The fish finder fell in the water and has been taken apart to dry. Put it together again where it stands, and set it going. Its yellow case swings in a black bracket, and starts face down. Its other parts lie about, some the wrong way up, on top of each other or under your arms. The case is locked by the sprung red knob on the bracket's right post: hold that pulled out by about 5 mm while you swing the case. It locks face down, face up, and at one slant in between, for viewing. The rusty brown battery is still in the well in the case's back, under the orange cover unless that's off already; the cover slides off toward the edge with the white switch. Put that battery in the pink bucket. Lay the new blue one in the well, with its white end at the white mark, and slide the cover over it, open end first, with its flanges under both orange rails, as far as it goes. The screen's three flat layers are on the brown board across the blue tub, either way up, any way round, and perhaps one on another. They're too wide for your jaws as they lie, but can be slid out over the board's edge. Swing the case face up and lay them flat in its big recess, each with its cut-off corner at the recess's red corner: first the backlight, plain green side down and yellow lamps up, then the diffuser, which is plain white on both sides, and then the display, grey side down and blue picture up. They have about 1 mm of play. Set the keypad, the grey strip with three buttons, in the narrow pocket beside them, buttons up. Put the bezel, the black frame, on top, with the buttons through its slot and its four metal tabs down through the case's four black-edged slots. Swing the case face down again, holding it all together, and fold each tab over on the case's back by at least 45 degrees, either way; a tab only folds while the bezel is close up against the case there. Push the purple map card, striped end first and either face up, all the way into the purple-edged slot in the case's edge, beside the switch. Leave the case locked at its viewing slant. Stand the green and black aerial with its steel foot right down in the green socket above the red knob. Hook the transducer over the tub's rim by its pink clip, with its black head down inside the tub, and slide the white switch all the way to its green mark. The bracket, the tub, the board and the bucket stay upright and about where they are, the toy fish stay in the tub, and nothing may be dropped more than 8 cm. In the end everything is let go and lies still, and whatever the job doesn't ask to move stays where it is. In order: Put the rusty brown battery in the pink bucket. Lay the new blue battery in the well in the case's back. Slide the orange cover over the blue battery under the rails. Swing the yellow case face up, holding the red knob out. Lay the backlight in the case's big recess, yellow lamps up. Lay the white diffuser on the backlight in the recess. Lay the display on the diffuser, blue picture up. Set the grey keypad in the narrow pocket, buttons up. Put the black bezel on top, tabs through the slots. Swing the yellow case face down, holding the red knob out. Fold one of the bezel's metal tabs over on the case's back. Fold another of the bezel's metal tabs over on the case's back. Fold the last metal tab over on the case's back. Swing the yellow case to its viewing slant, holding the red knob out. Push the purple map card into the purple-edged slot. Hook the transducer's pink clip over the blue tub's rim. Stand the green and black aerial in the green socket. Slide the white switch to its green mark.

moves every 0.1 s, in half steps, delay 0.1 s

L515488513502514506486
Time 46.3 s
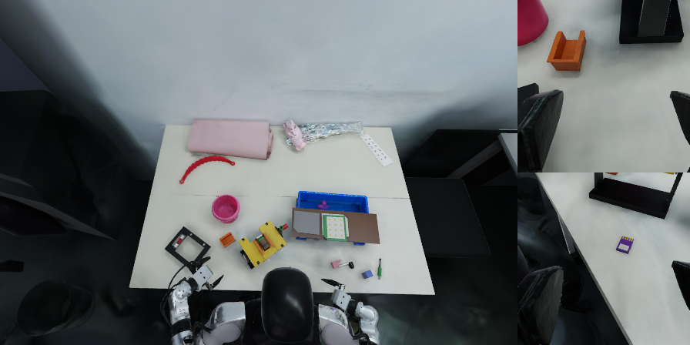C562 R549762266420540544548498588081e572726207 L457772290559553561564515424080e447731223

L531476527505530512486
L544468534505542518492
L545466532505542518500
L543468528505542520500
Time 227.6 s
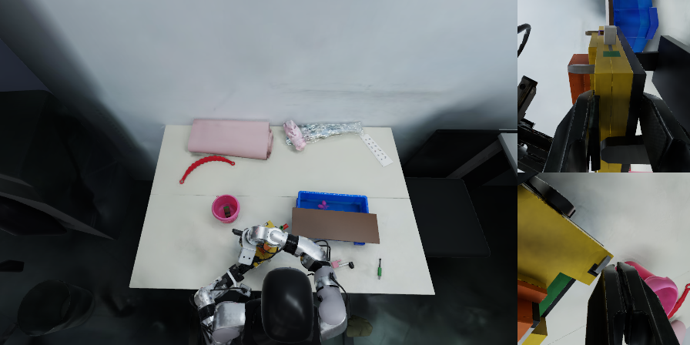C562 R482754307459591509411458515000e544721289 L495763295581501558499600500028e465747232

R543492432
R527500443
R530498447
R536498446e542502494
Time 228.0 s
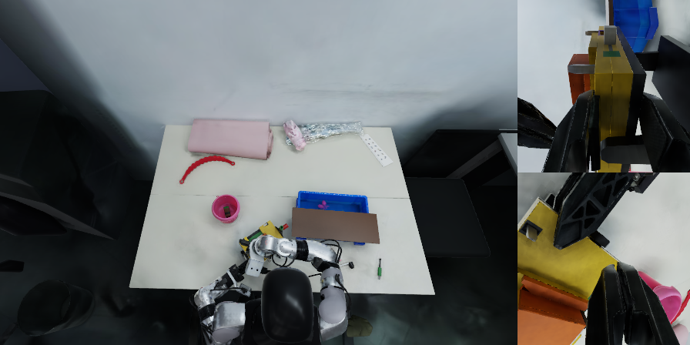C562 R488754297459591505410459515000e552722289 L495763295581501558499600500028e465747232

R532500457e540492498
R526514461
R520526459
R525524481
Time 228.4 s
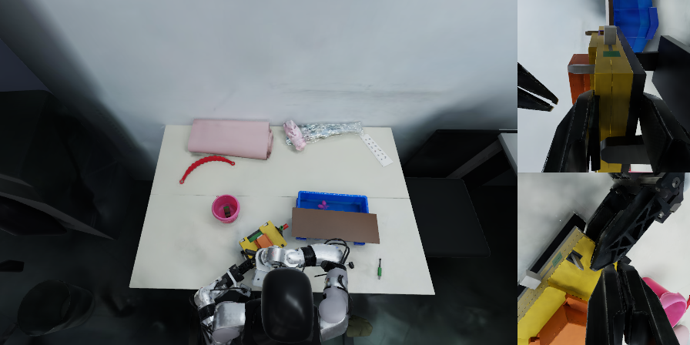C562 R495757288460592505410460516000e558721288 L495763295581501558499600500028e465747232

R522510505e532492495
R519504519e530482499
R519508513
R514512509
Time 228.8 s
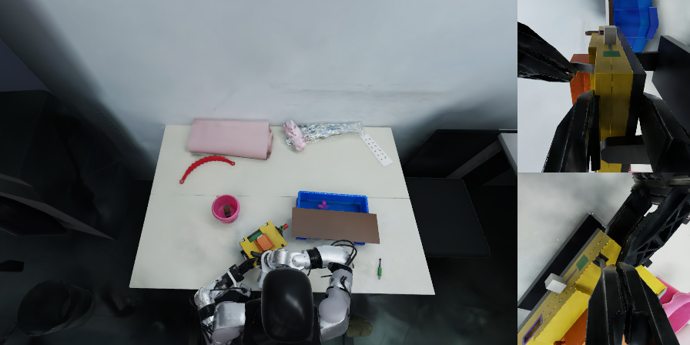C562 R498758290459591508410458515000e563721287 L495763295581501558499600500028e465747232

R516514509
R512514507
R510516508
R512496509
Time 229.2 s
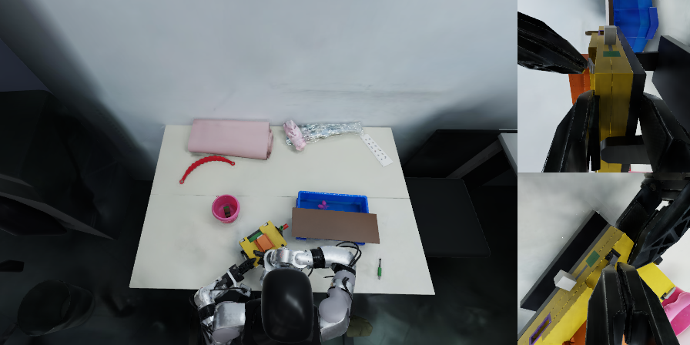C562 R500759291458591507411458515000e565720286 L495763295581501558499600500028e465747232

R517476513
R537478526
R546484536
R556494544
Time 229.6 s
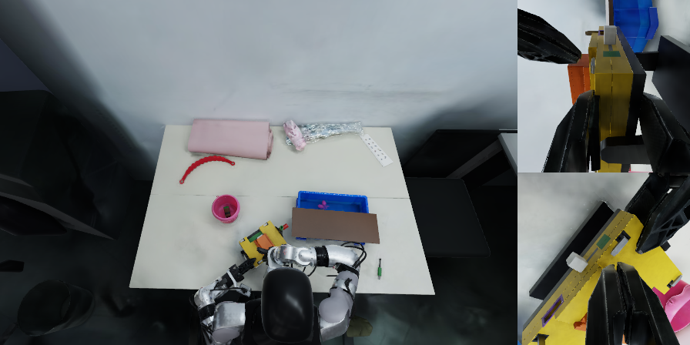C562 R506757295460591508410460516000e569718285 L495763295581501558499600500028e465747232

R554496542
R556498542
R558498543
R544500534
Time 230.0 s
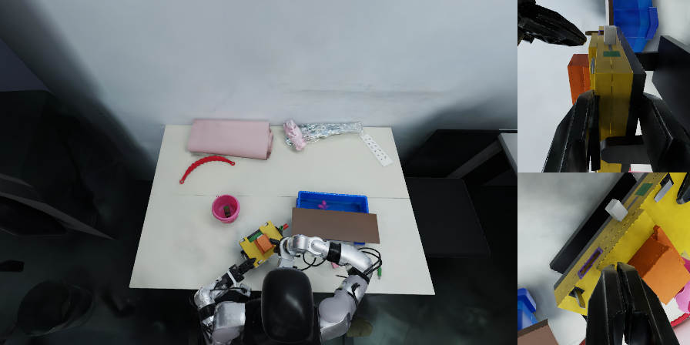C562 R516757302460591508410459516000e576715282 L495763295581501558499600500028e465747232

R533502527
R523506519
R525506519
R523510517
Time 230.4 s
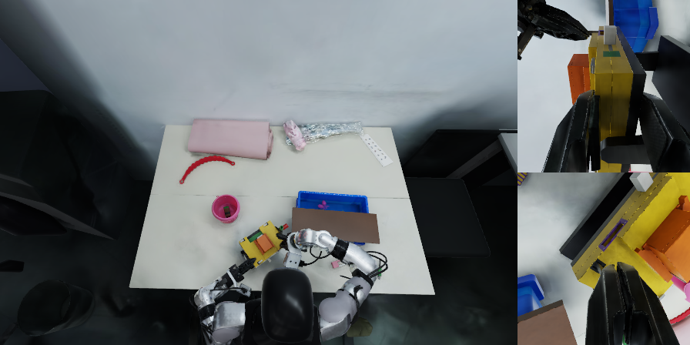C562 R520758305459591507410458515000e578713280 L495763295581501558499600500028e465747232

R521512515
R517514513
R515516511
R516498509
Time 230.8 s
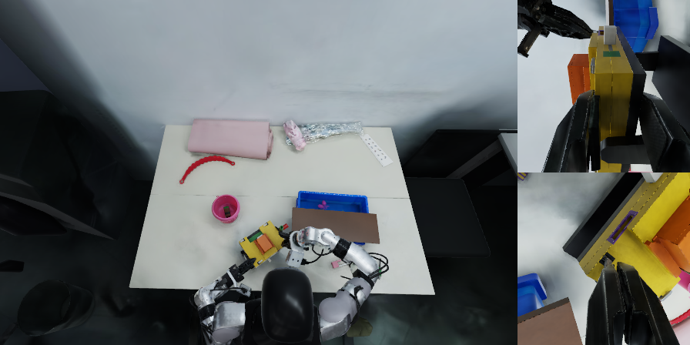C562 R522759306457590506411456515000e579713280 L495763295581501558499600500028e465747232

R516478509
R514454507
R504436504
R500454502
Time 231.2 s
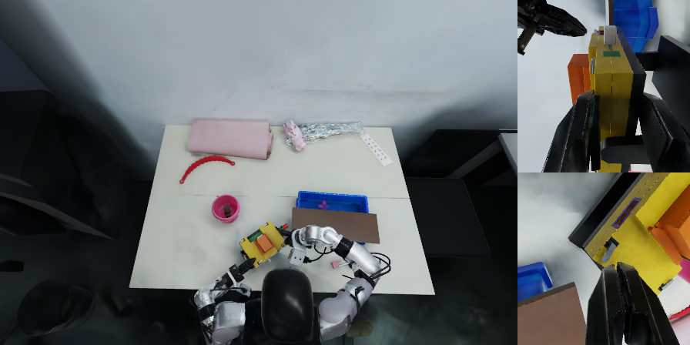C562 R524753308460591507410459515000e580711280 L495763295581501558499600500028e465747232

R502478502
R504496502
R504496504
R502498504
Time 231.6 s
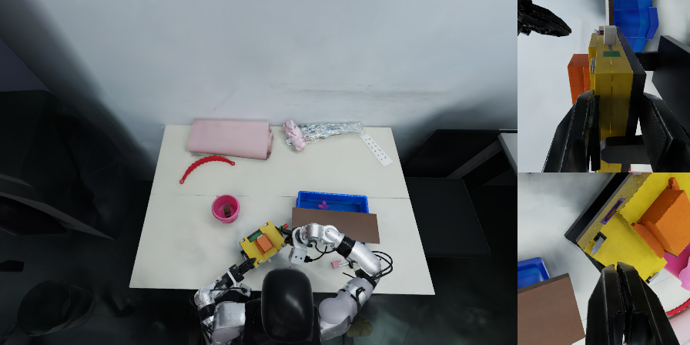C562 R524750307459591507410459514000e580709280 L495763295581501558499600500028e465747232

R502498506
R502498504
hold
hold
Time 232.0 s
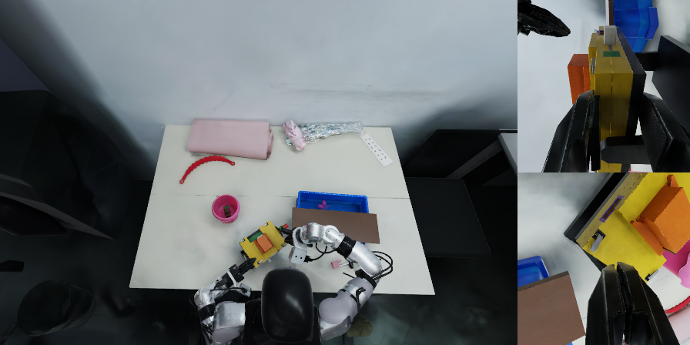C562 R524750308459591507410458515000e580709279 L495763295581501558499600500028e465747232

hold
hold
R521494513498514508538
R539486526497526514538
R544490540495536520528
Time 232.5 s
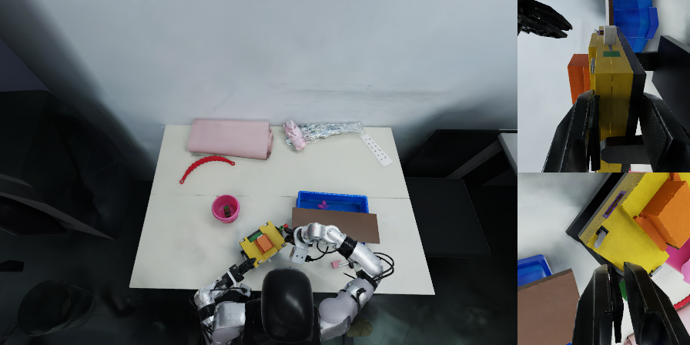C562 R528750310457590510413456523029e581709278 L495763295581501558499600500028e465747232

R532498545493534524509
R518512545493534526500
R510520546493534528500
R498518536497532528500
